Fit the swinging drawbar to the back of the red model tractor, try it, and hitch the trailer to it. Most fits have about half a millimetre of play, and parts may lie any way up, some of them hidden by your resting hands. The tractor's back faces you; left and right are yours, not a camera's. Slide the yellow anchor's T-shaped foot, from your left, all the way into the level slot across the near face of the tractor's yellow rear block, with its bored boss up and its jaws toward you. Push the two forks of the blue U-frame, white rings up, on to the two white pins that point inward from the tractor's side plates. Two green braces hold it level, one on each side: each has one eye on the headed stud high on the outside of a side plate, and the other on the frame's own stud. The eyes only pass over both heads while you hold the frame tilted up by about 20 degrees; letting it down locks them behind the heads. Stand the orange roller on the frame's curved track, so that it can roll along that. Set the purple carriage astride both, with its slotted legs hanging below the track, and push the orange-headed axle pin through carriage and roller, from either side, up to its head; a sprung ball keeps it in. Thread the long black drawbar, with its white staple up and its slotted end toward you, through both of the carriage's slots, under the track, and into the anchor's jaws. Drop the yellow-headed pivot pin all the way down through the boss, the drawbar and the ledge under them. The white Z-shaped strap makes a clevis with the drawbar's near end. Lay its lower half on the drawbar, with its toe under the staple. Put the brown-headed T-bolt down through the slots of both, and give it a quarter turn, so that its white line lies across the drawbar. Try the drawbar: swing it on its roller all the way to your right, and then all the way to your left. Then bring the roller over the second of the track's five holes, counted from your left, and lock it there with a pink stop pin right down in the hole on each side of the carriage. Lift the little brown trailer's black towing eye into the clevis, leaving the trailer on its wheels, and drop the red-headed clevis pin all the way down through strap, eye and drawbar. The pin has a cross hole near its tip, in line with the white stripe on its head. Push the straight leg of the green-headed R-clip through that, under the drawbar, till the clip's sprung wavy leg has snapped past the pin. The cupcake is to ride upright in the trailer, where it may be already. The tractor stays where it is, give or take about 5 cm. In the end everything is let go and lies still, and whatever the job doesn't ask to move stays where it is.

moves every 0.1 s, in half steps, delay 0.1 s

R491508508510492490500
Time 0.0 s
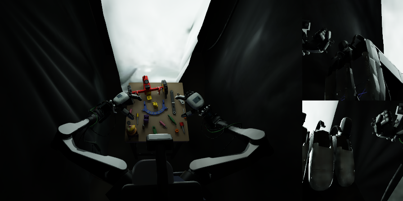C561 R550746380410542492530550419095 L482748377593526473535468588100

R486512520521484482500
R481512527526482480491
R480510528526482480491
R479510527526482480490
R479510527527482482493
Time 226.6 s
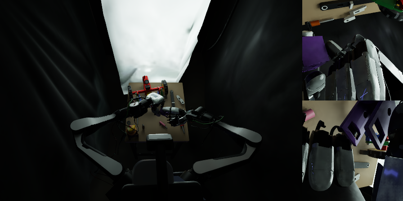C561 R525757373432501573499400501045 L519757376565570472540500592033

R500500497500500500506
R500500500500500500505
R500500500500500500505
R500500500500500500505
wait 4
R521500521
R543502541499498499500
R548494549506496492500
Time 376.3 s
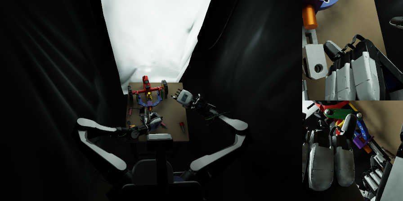C561 R554772403450587498574542448065 L503779378489578561599505512030

L500512500
L501510501
L501512501
L500516500
L500514500
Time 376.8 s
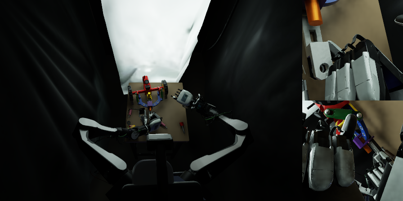C561 R554772403450587498574542448065 L503782378489578561599505512030

L500508500
L500506500
L499504501497498500468
L499504501497498500468
L497504500499498501480
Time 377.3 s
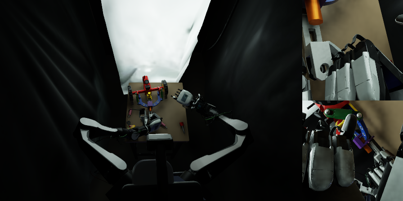C561 R554772403450587498574542448065 L503782378489578562599504512020

L497504500500500500484
L497504500499498499484
L497502500499500501484
hold
hold
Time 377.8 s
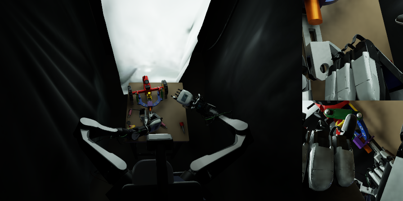C561 R554772403450587498574542448065 L503782378489578562599504512020

hold
L501504499
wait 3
L510500502500490500490
L523498503500484500490
L521498502499484496490
L523500503499486496490
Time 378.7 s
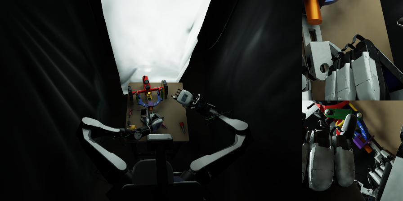C561 R554772403450587498574542448065 L505782378484578561598505519020

L521500504501486499490
L520500506500484497490
L518500507500484497490
L517500506501486499490
L515500507500486500490
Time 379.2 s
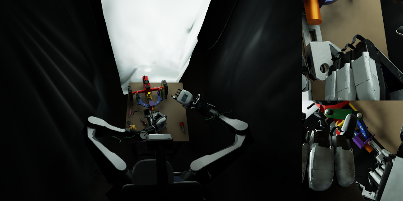C561 R554772403450587498574542448065 L509782379479578559596505528020

L514500506500486500490
L507500504501490499490
hold
hold
L496500501
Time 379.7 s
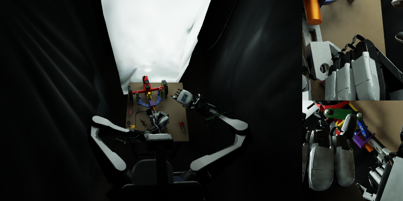C561 R554772403450587498574542448065 L512782379476578558594504533020

L496500501
L496500501
L496500501
hold
L499498501
L501498501
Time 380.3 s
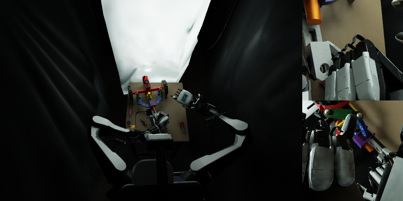C561 R554772403450587498574542448065 L512782379476578558594504534020

L503498503501500499519
L501498501501500499519
L501498501500500500515
L501498501500500500509
L503498500500500500507
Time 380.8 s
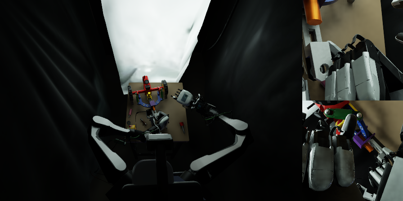C561 R554772403450587498574542448065 L512782380476578558594504534029

L503498500500500500505
L501498501500500500505
hold
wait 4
L507476482
L513452465
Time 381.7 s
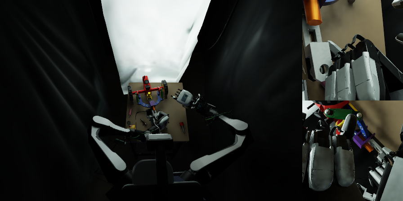C561 R554772403450587498574542448065 L511782379474578557593505535030

L515438461492504494500
L513434470485506487500
L492436489479500481500
L477438500476496479500
L469448505478492477500
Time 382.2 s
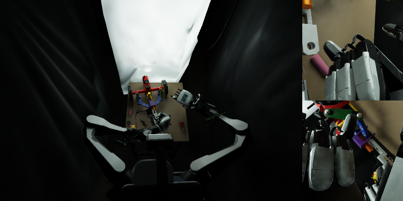C561 R554772403450587498574542448065 L513772371483589541594502533030

L466456508479490476500
L465472510479490476500
L463480514480488474500
L462488512479488476500
L463490511479490479500
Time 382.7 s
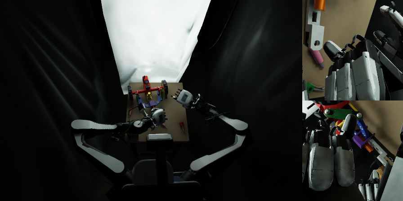C561 R554772403450587498574542448065 L507768371502598519590490543030

L465490510478490477500
L466490508478490477500
L465490510478490480496
L466492508476490479500
L467498507475492480500
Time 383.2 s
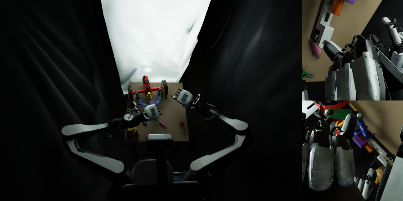C561 R554772403450587498574542448065 L500767370523597493583484554030

L465506507473494484500
L467518504470494487500
L472528505470496490500
L477536505473496493500
L482538504476496496500
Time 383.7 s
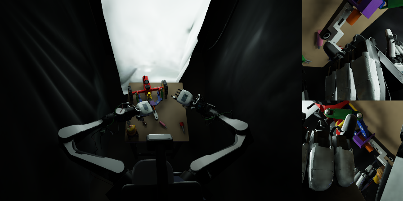C561 R554772403450587498574542448065 L494771371535589472577489563030

L487536498480498497500
L494530497483502497500
L496526499487502498500
L496522501492500500500
L497518497492500500500
